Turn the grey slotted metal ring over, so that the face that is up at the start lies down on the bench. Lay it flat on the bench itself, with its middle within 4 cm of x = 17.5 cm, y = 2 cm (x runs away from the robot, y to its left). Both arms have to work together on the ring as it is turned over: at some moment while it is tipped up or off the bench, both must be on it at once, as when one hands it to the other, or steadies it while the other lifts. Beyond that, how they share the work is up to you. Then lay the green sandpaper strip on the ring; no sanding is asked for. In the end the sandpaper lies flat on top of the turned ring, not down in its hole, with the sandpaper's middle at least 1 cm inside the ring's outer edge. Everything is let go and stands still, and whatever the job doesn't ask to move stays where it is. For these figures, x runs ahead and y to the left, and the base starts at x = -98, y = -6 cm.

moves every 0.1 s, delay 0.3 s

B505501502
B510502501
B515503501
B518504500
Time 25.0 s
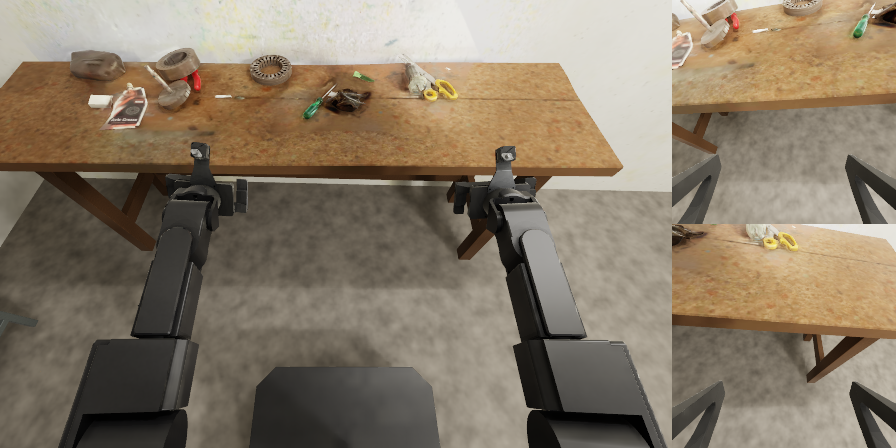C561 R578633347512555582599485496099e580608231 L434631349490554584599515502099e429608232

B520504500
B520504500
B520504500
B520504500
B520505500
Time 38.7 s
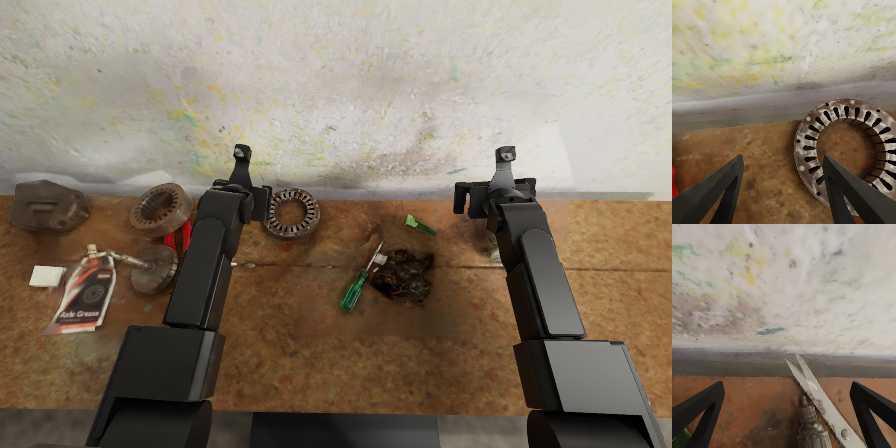C560 R579636351511555582599485496099e582610234 L456641347498576565599511489062e439611240

L536510497489505498500
L535510497489505498500
L524505500494503499500
L519503500495503499500
L518505498494503500500e501497512
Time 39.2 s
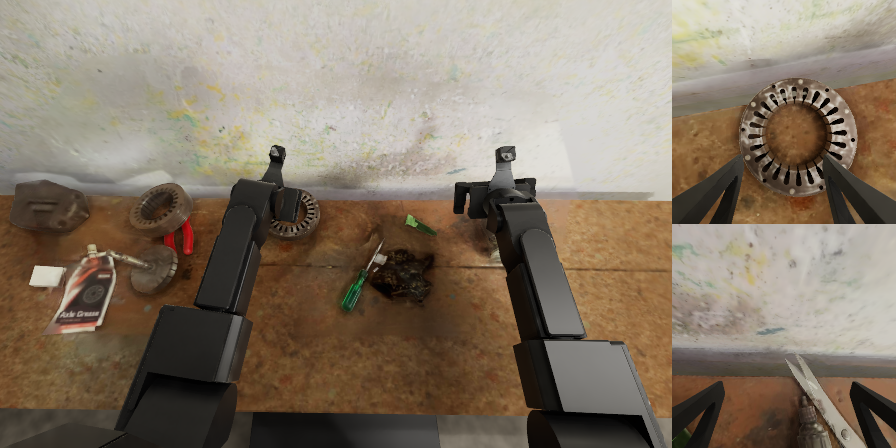C560 R579636351511555582599485496099e582610234 L470646345504587550598506481062e445611246

L521504500495503499500e502496514
L519502501496503499500
L512503500496501499500
L513502500496502499500
L512501500498502499500
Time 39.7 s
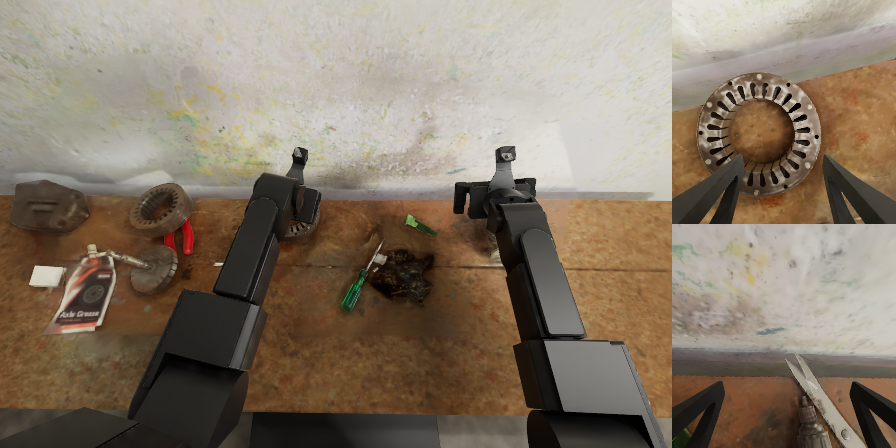C560 R579636351511555582599485496099e582610234 L479648344507591540597503476062e448611250

L511500502499501499500
L512501500497501499500e497497509
L514501500497502499500e497496511
L509499502499503500500
hold
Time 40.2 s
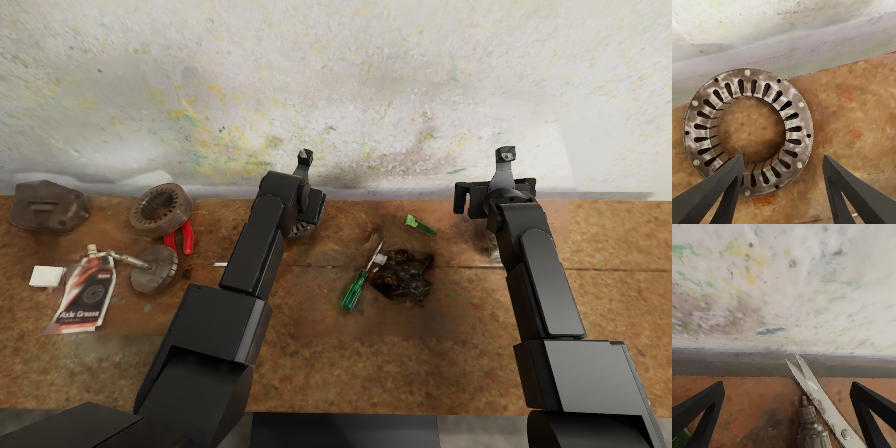C560 R579636351511555582599485496099e582610234 L483650343508593535597500476062e449610252

L497502501
L497501501
L497500501
L497500501
L497500502
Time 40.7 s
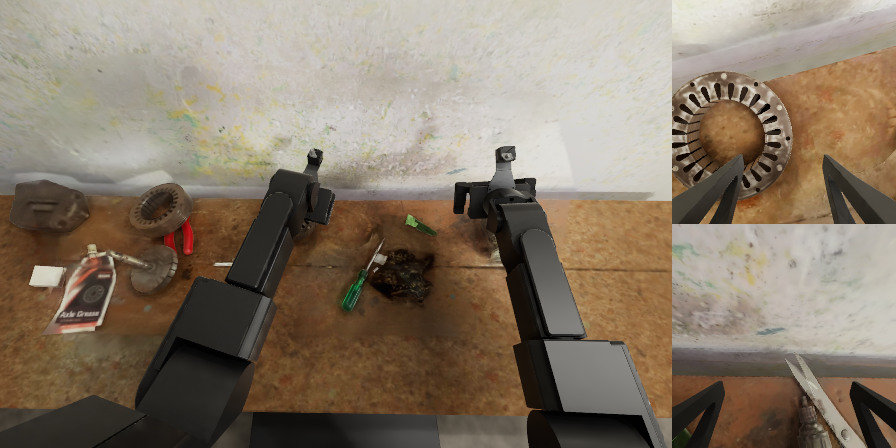C560 R579636351511555582599485496099e582610234 L486650343510593534596500473062e449609254

L497500501
L498500501
L500499501
hold
hold
hold
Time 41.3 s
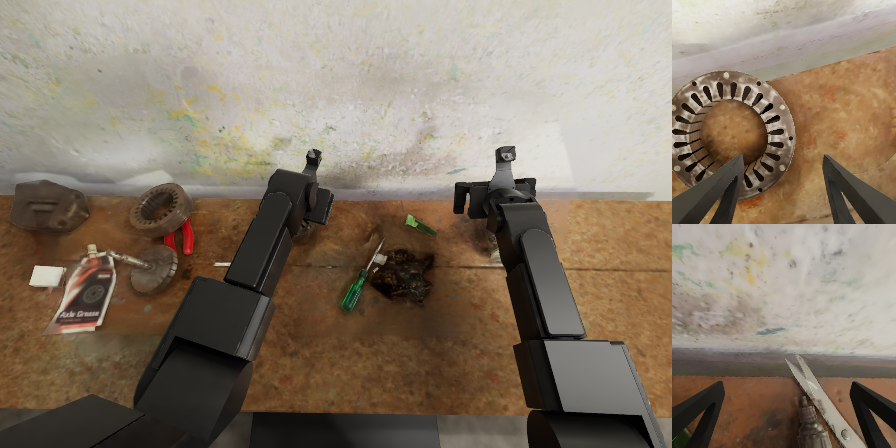C560 R579636351511555582599485496099e582610234 L485650343509594534596500473062e448609255

hold
L499500499
L498501498
L498506498
L497511498
L499520500
L499524502e496496508
L500523502e496496510
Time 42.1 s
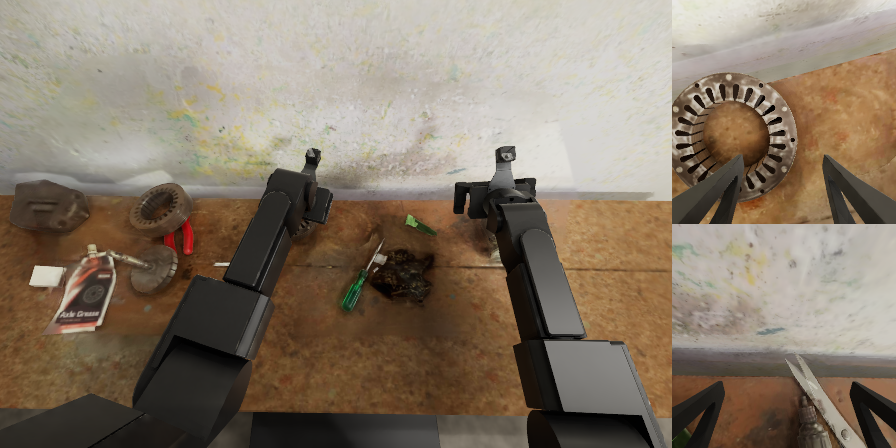C560 R579636351511555582599485496099e582610234 L485650344510593535596500473062e448609255

L499513503
L501509502
L503509502
L503509502
L504508502
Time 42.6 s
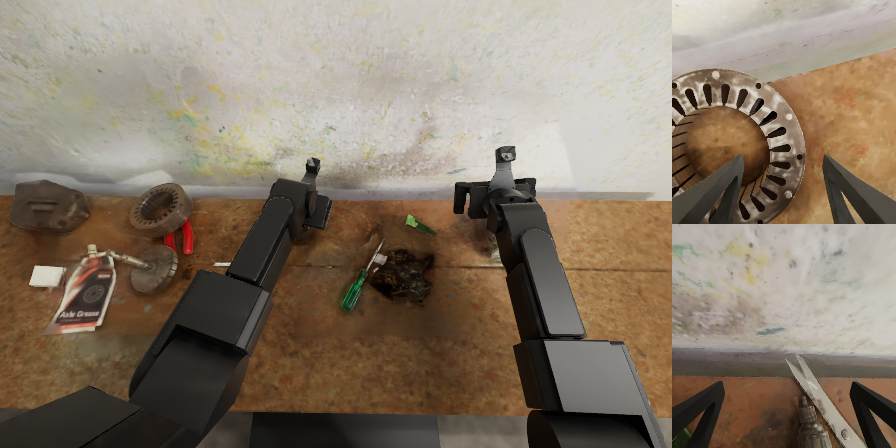C560 R579636351511555582599485496099e582610234 L484659345509594534597500474062e447608257

L506507502
L506506501
L506506501e499497507
L507505501e499496508
L504502501
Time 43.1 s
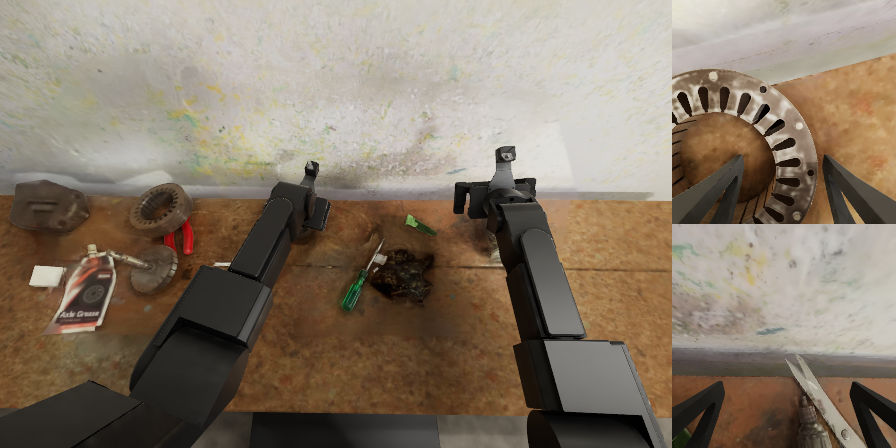C560 R579636351511555582599485496099e582610234 L483663346508594534597501474062e447607259

hold
hold
hold
hold
L501500500500500501460
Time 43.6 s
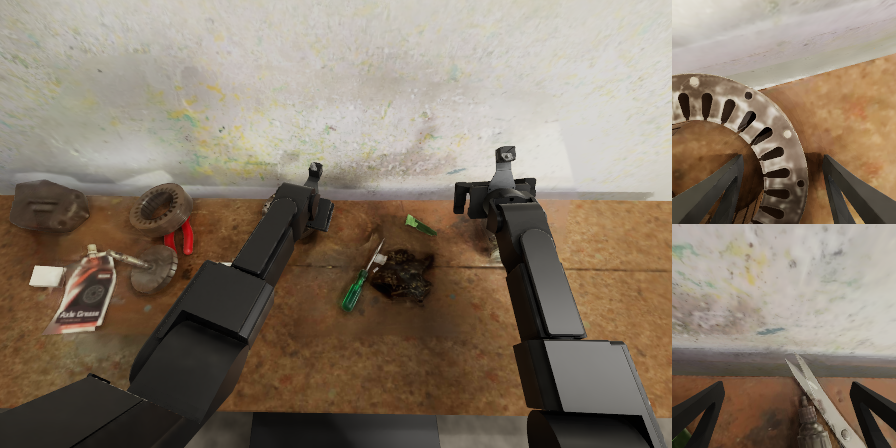C560 R579636351511555582599485496099e582610234 L485664347510594534596500474062e447607261

L500500500500500501460
L501500500500500500460
L500500500500500500469
L500500500500500500469
L500500500500500500469
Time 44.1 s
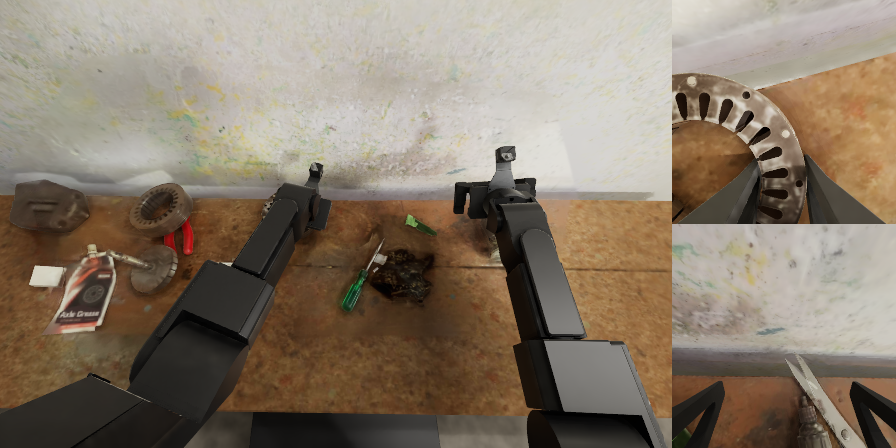C560 R579636351511555582599485496099e582610234 L485664347509594534596500473032e447607261

R497500499499499502500 L499498500
R494499498499499505500 L500495500499500499490
R486498496497497510500 L499488501498500494490
R481495494496496514500 L498483501497500489490
R478491493497496517465 L494476504498499484490
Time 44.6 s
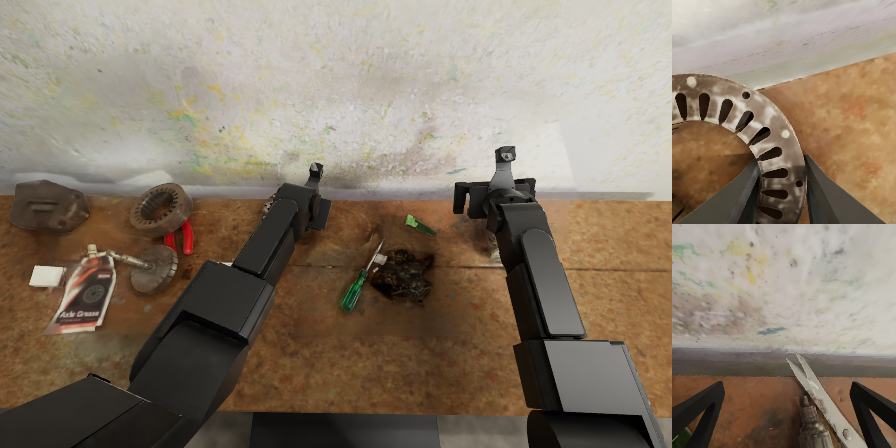C560 R578637351509557582599488497099e581611234 L485664346509594533596500473032e446607261

R475492492497496519465 L493473505497498481490
R473495490496495519478 L490472505497498480490
R474498488495495518500 L489473505497498481490
R475498488494495518500 L487474505496498481490
R474498488494495519500 L486474506496498480490
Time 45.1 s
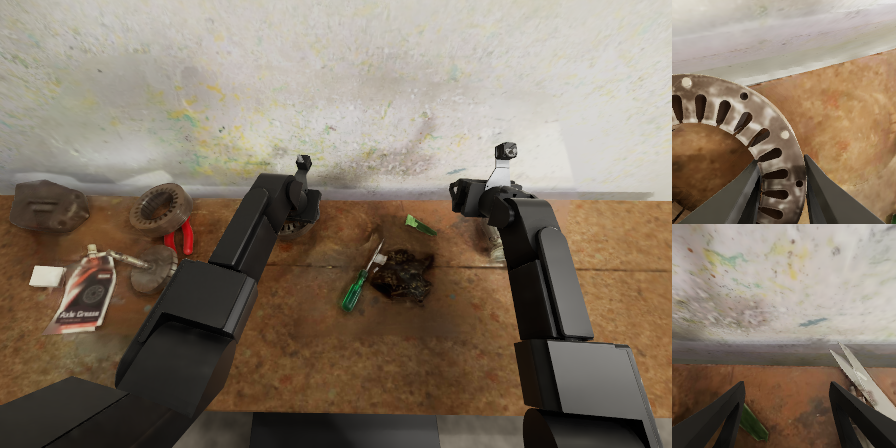C560 R566635348483562576598519506061e580611233 L485656345535590524592471474031e442606260

R474498488495495518500 L483476508497498481490
R475499489495495518500 L482478508497498481490e481492507
R475501488493495519500 L480479507496498481490e478490508
R475503488493496519500 L478482506496500482490
R474504489493496519500 L483481505496499481490
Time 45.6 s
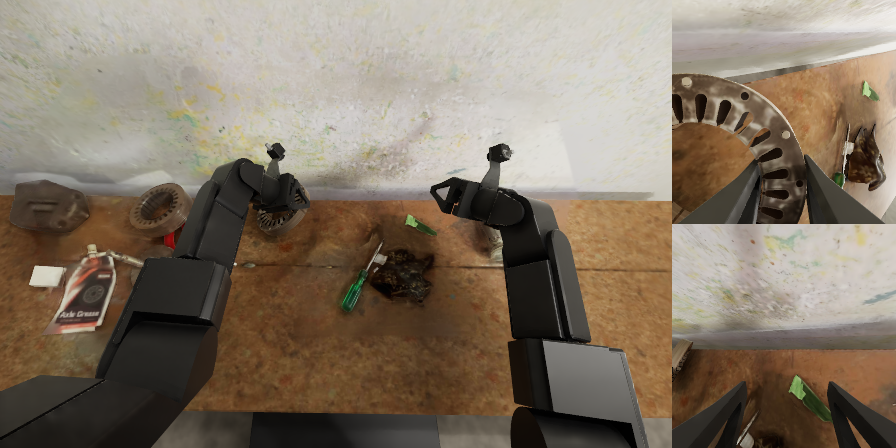C560 R553632343455558568586550513064e576612233 L480646346566574517575437480031e436605260

R473505488492495519500 L486479505495497481490
R476505490493495518500 L502474499497496482490e492499495
R478504491494496517500 L516468497499494484490e495503488
R484504494495497512500 L519470494503498491490
R485503495495497510500 L524462496505498490490
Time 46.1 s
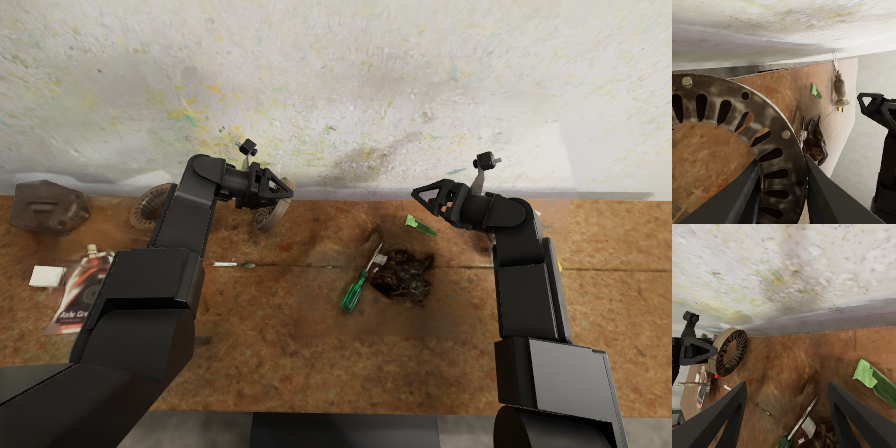C560 R540631338431546556563576514064e571613233 L474638346586549513550414492031e430603261

R485502495495497511500 L530454500506496487490e505505490
R483501495495498512500 L537446500508496485490e507506489
R487501497497499509500e501500501 L529454500509500492490
R487501497497498509500e504499502 L526454499508498490490
R485503493496495509500 L530451499507496487490
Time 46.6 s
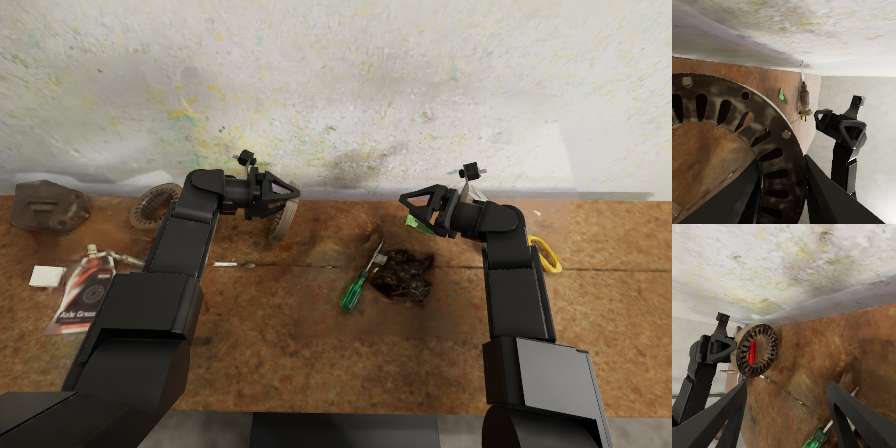C560 R533631334420535549546588511064e568613233 L483632340591536518536407502031e430606253

R486504493495496511500 L536446495508496485490e514507488
R488504495496498508500 L530451498508497488490e508503495
R486503496496497509500e503499503 L526452496508499491490
R483500495496497511500e504499503 L524452497507496488490
R484505494495496508500 L530450494508497487490
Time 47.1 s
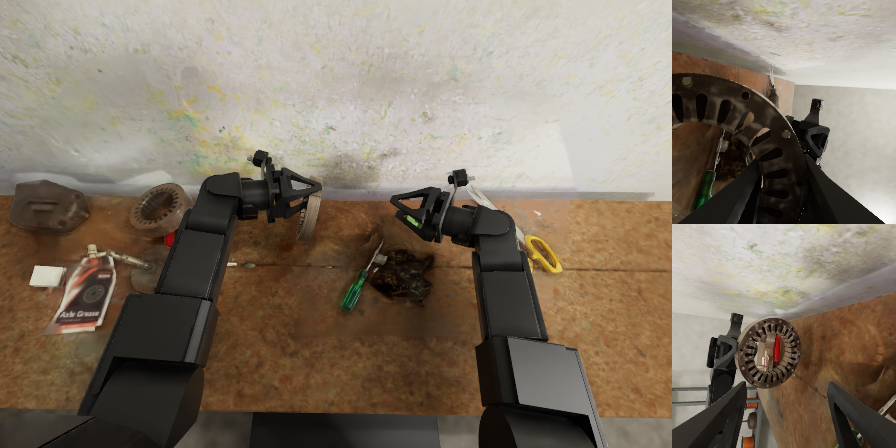C560 R528630332414524544531595508064e567614233 L494622337594523524523403505031e435609247

R492504496496497507500 L529451495508498488490
R495504498498498504500 L518457499508498491490
R493502499498499505500e506499504 L513460500508498492490
R491499499498498506500e508498505 L512462500507498492490
R490502496497496504500 L514461499507499492490
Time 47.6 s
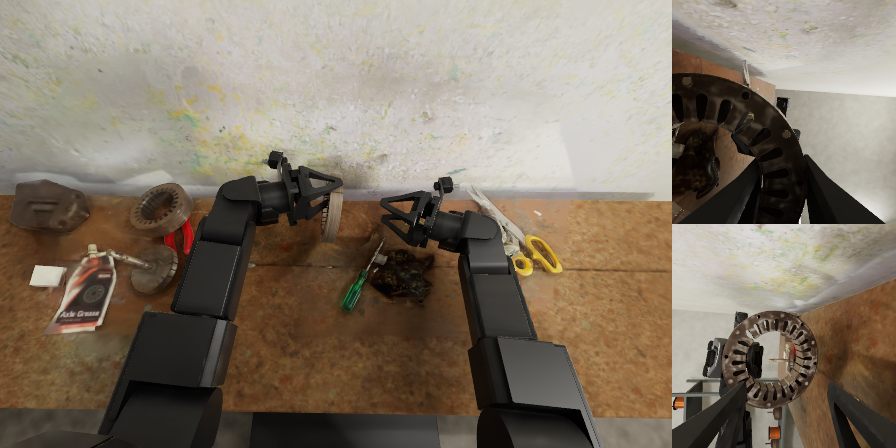C560 R522630330409513539516599505064e567613233 L503614334594513530512401507031e441611242

R496503499497498504500 L514461500508499492490
R495501500498499504500 L511462500508499492490
R494500500498499504500 L511463500508499493490e504500501
R495499501499499503500e509498506 L508466501508499494490e500499503
R493498501499498504500e508498506 L507468499508501496490
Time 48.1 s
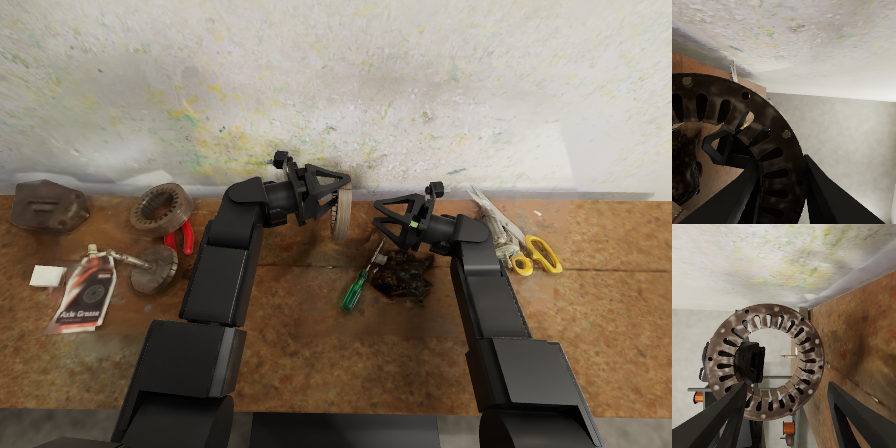C560 R518630329407505537507600502064e568613234 L506611333594509533506401508031e444612241

R492502497499496503500 L505470499508501496490
R499501502499499503500 L504470501508500496490
R500500504 L504470501508500496490
R500498505e505498505 L504470500508501496490
R500497505 L504470500508501496490
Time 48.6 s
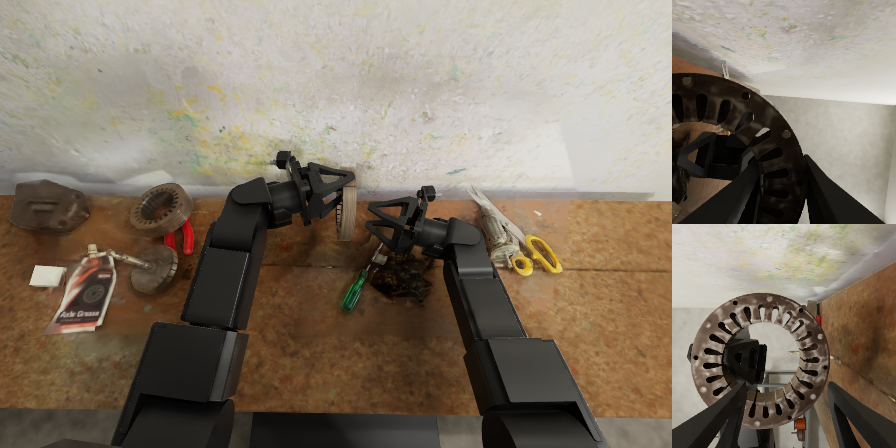C560 R515629327406500534500600500064e569613235 L507610333594507535504400508031e444612240

R501499503 L504470501508500496490
R502499503 L504477501506500498490
R502499503 L504485501503501498490
R502500502 L503491502
L502493503
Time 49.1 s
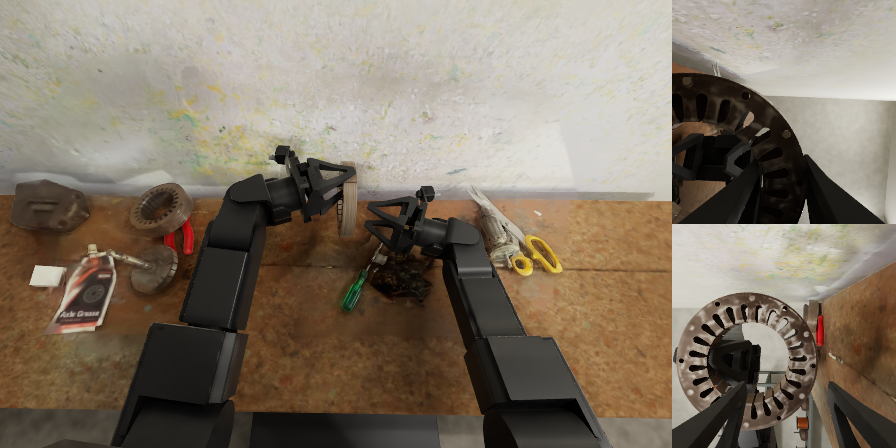C560 R514629328406499534499600500064e569613235 L507604332594503535502400503031e444612240

L501496502
L501498501
hold
hold
hold
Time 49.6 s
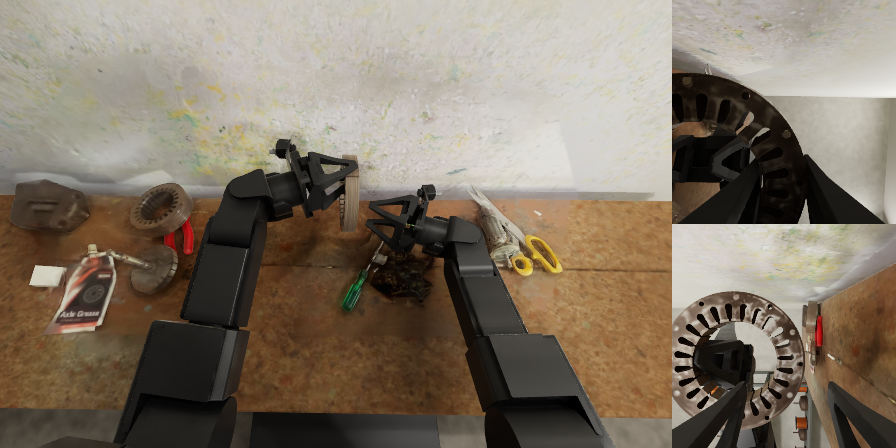C560 R515629328406500534499600500064e570613236 L508603333594501534501400502031e445612241

R496500501
R493500502
R484500505500500502500
R478500506500500503500
R477500505499499503500
R478500503500498503500e493499509
R483501503e497499508
R485502502
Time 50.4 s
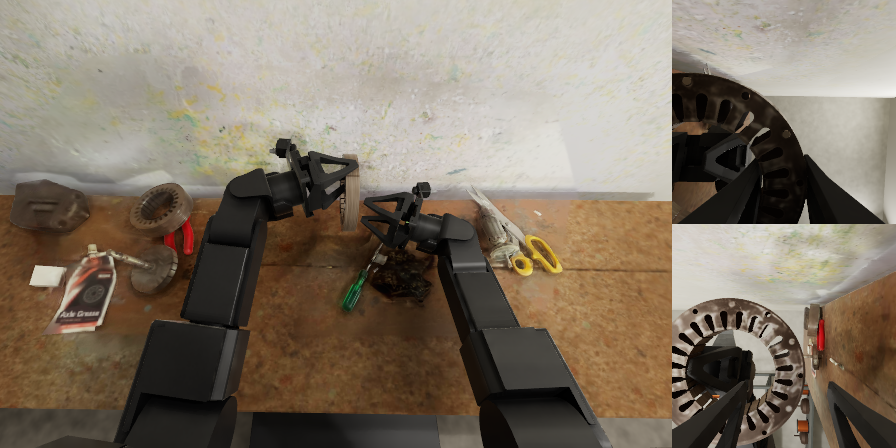C560 R510629331406497534497600500064e568613239 L508602333594501534501400502031e445612241

R488501502499500501500
R489500501
R488499501
R487499501500499502500
R487500501e499498507
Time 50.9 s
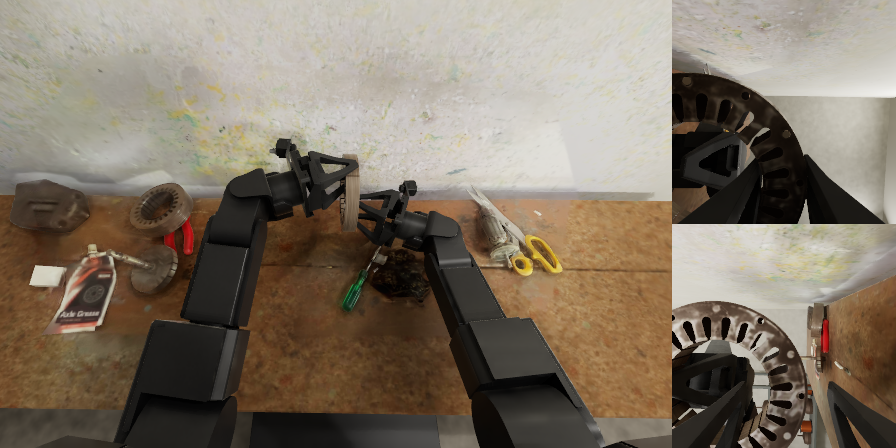C560 R506630332406496534496600500064e567612242 L508602333594501534501400502031e445612241

R488500501e501498507
R492500498
hold
hold
hold
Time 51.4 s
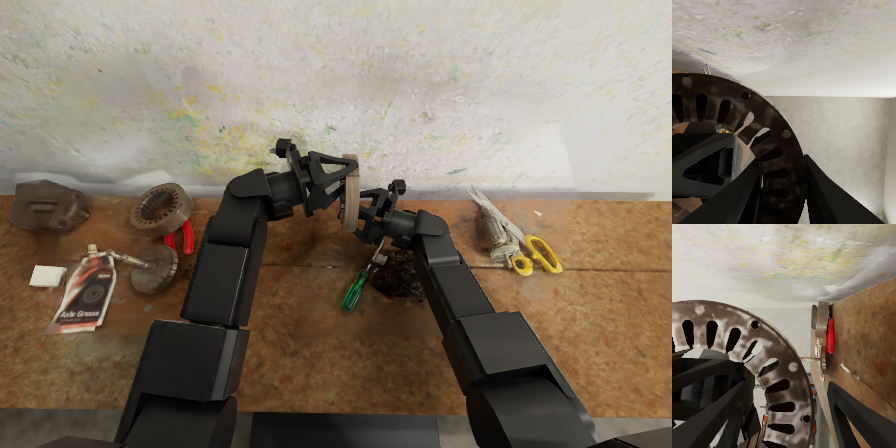C560 R501629333406494533493600500064e565612244 L508602333594501534501400502031e445612241

hold
R500500500500500500460
R500500500500500500460
R500500500500500500460
R500500500500500500468
R500500500500500500468
